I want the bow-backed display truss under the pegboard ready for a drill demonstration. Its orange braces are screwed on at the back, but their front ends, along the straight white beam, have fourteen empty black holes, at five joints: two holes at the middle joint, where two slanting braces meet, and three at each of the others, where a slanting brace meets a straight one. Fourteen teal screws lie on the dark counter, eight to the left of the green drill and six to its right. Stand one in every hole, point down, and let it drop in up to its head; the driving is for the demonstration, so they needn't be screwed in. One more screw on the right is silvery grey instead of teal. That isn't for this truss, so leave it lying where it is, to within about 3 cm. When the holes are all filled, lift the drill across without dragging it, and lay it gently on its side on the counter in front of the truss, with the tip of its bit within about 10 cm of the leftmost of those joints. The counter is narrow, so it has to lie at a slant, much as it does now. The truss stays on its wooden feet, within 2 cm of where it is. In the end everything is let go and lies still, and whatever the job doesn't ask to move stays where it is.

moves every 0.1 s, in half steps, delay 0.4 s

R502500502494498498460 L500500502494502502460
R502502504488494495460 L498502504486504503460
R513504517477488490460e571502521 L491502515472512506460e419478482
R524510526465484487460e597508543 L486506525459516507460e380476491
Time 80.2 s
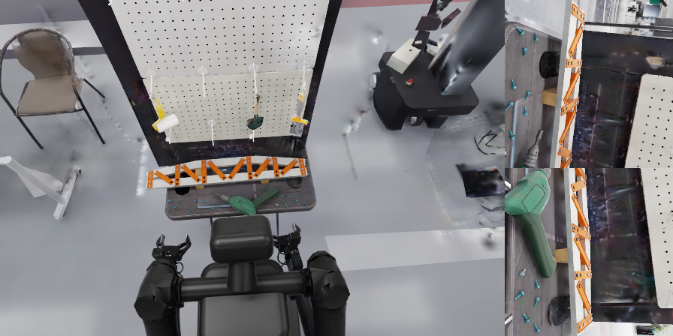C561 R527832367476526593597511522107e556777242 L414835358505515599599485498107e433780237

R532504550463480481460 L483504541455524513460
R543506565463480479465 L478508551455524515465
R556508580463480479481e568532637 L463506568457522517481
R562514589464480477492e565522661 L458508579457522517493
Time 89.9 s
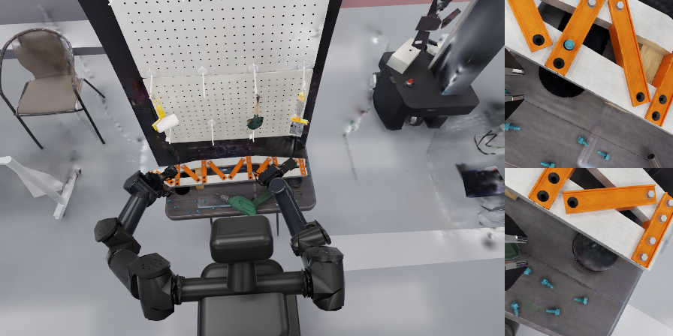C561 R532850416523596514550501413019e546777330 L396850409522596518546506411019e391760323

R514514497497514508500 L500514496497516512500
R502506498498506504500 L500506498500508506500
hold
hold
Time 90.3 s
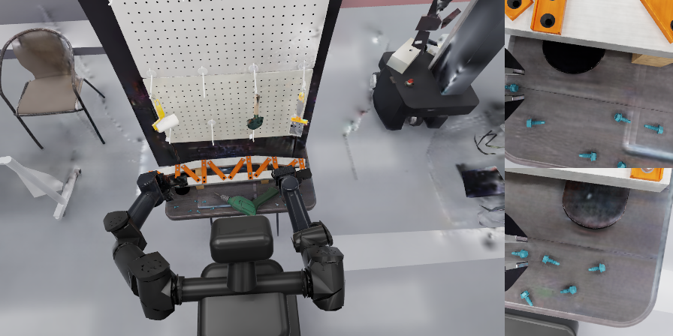C561 R537857413505600502522500402019e548776331 L395857406505600508520507402019e395759327

L494500500
L496500500
hold
hold
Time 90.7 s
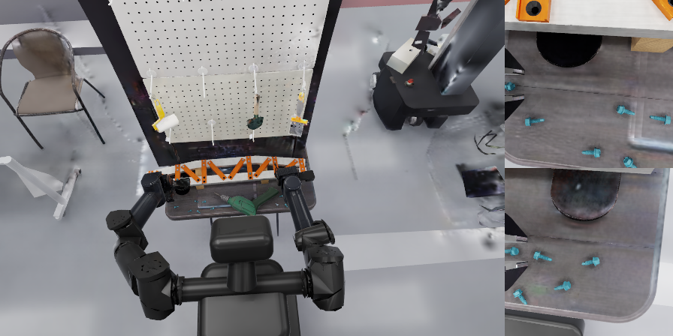C561 R537857413504600501520500402019e549775332 L396858406503600507516507402019e396760327

hold
R498512500 L500514500500498500500
R496526500 L500526498500496500500
R498526500 L504528498
R500518500 L508522499
R500508500 L506512498
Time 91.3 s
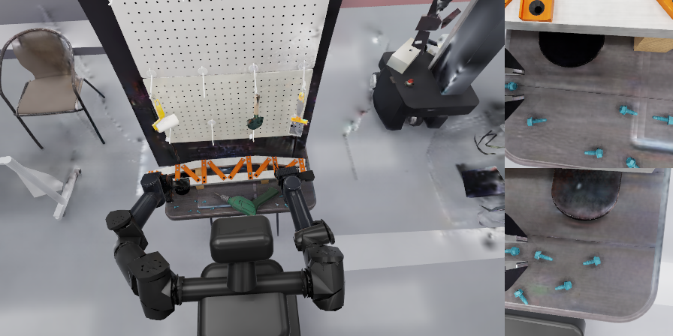C561 R537858413504600501519500402019e549775333 L395858406502600508517507402019e397760328

R498504500e514496505 L506504500
Re518496503 L504502500
R510500503 L504502500
R504500500502498498480 L504502500500500500481
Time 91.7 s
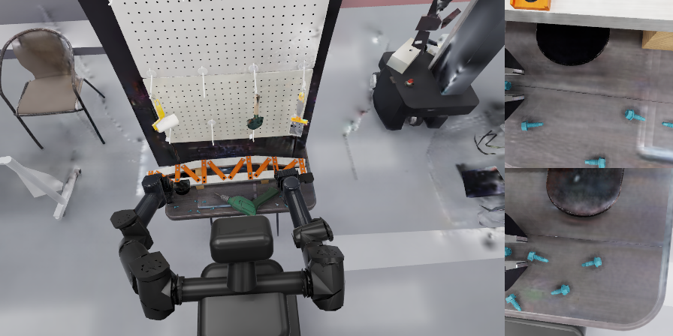C561 R537862413503600500519500402019e548773335 L395862406502600508518507402019e400761329

R502500500502500500480 L504502500500500500481
R500492494500494496490 L504490500500494494490
R503482492501488490492 L502478502501486488492
R492458503505472480492 L496460506506472478492
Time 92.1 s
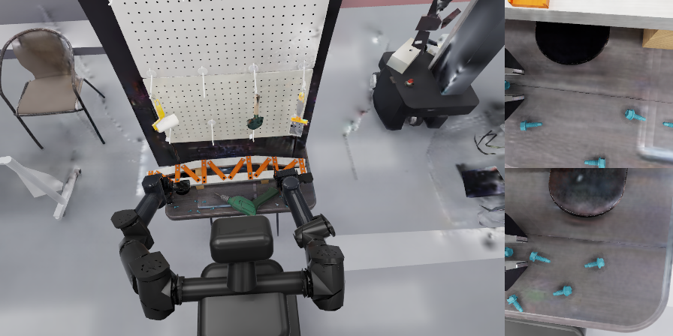C561 R536862414504600502519501402011e549773335 L395863406502600508518507402011e400761329

R483442509510458471492e533504492 L493448510508460471492
R471440516516452467492e534498498 L491446513512456467492
R467444520519448463492 L491448517516454467492
R454446529522448468492 L491454517518452467492
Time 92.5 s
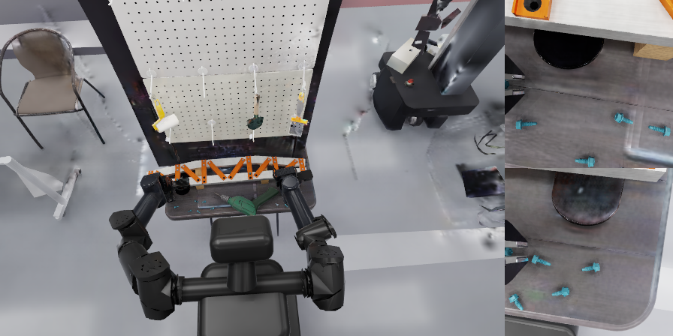C561 R537856414511599503529500404009e552774334 L397858407510599510529506405009e397761327

R450452530524448470492 L493458518520452469492
R448460530528448472492 L493464518524452472492
R444464532530448476492 L495468518526452472492
R442472530530448478492 L493476514528454476492
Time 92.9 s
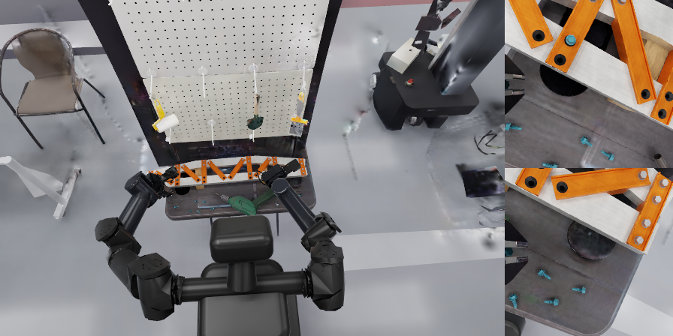C561 R531845418531592523560500420009e556774333 L396847411528592528561505421009e388760319

R442478530531450480492 L495482514530454478492
R444486526535450482492 L497488514531454480492
R446492524535450486492 L501494512533454482492
R450500521535450490492 L505502510533454486492e552566446
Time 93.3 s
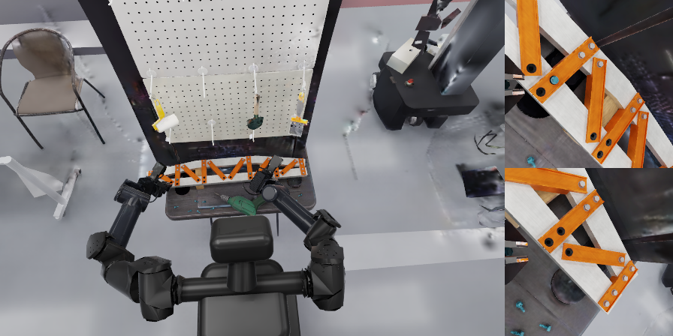C561 R521838425533578554585501447009e558774333 L396839417531577556585504448009e385765308

R455504519537450493492 L505510508535454488492e569568455
R465516514536452495492 L510514507537454491492
R472526506536452497492 L508524503534454494492
R484534497530458500492 L508526501532460496492
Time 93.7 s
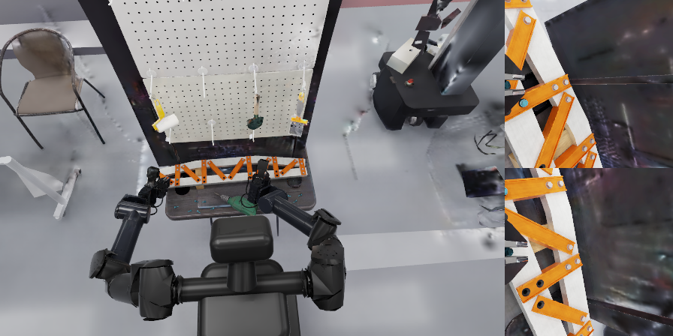C561 R509835432514556582598502482009e560774332 L394835422514556582598504481010e390774298

R489536491524462502492 L510526501528464498492
R495528490516474503492 L506520500518474501492
R501524488508486501492 L508512503510486501492
R499516490504494500492 L500502504504494500492
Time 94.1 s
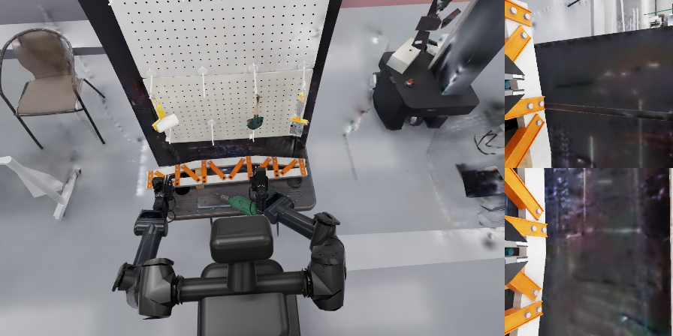C561 R502835437484530594599501517009e559776331 L395837424487530594599501514009e404784294

R501512492
R499510492
R497508492
R497506492
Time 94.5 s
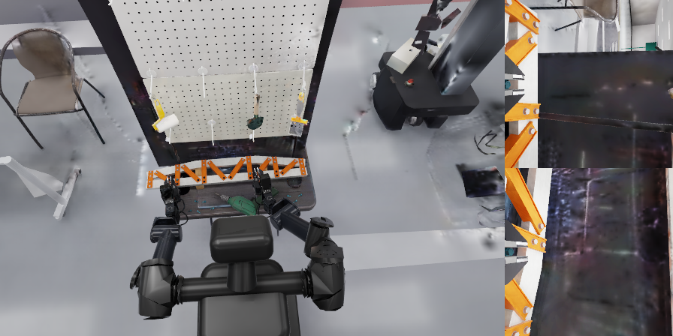C561 R501838437471521594596499529009e555777329 L396840424474522594597500526009e414787297

R497506492
R499506492
R500504496
hold
